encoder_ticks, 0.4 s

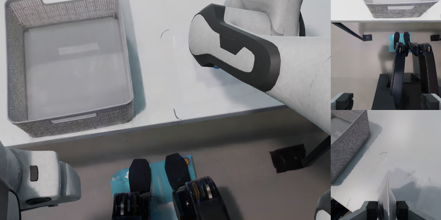R joints 12 24 -5 -110 21 151 5, 677 -147 205, 29 19 -94, 52 -85 -1, 20. L joints -1 -37 1 -158 -1 120 44, 334 247 298, 0 -2 -100, 2 -100 2, 78. Camera 150 44 1000, 41 -5 -91, -12 -99 0
2190,2325,1994,798,2287,3768,2108,20,2036,1622,2055,252,2040,3416,2548,78

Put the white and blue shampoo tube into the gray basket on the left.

2194,2316,1989,792,2281,3762,2113,14,2036,1622,2055,252,2040,3416,2548,78
